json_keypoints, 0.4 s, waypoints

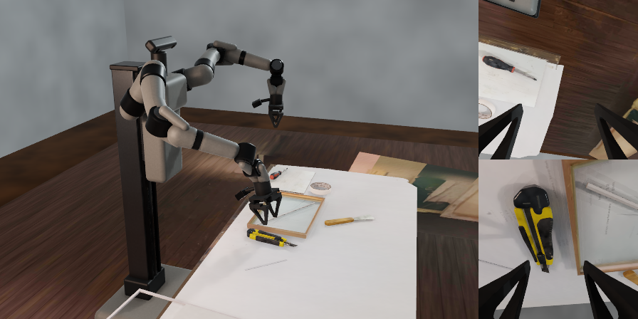R 503 -216 69, 26 -5 -96, 22 98 1, 65. L 319 459 207, 0 0 -100, -29 96 0, 89. Camera 930 -1647 823, -33 88 -34, 94 35 0
{"right": {"points": [471.8, -209.9, 184.4, 493.6, -257.6, 68.4, 512.2, -174.5, 69.0]}, "left": {"points": [318.7, 458.6, 327.0, 303.2, 510.7, 206.9, 335.1, 406.4, 207.1]}}

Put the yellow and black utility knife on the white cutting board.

{"right": {"points": [473.7, -237.7, 167.4, 493.4, -286.5, 51.2, 512.5, -202.0, 51.3]}, "left": {"points": [318.7, 458.5, 327.1, 303.2, 510.5, 207.0, 335.1, 406.4, 207.2]}}
